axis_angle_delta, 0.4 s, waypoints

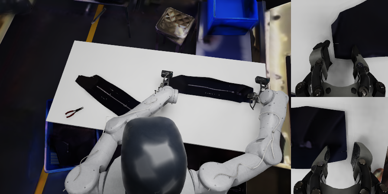R 462 -684 22, 37 -11 -92, -28 -96 0, 47. L 536 -136 21, 52 -9 -85, -16 -99 0, 43. Camera 74 6 1144, 34 0 -94, -2 -100 -1

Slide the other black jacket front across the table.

right position: 0.0 0.0 -0.1; rotation: 0.13 0.99 0.05 0.3; gripper: 4.7
left position: 0.0 -0.1 -0.3; rotation: -0.47 0.86 0.20 0.6; gripper: 4.4
